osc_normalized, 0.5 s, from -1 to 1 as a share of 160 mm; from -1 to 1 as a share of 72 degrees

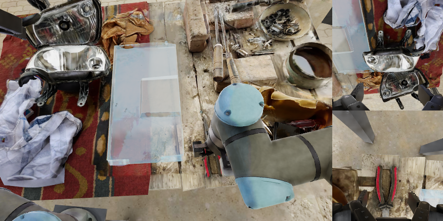R 242 -94 97, 0 -1 -100, -17 99 -1, 71. L 377 373 415, 46 3 -89, -2 100 2, 88. Camera 60 -1 754, 43 8 -90, 7 -100 -6

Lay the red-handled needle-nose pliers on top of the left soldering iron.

[-0.001, -0.003, -0.188, 0.000, 0.000, 0.000, -0.62, 0.000, 0.000, 0.000, 0.000, 0.000, 0.000, -1.00]
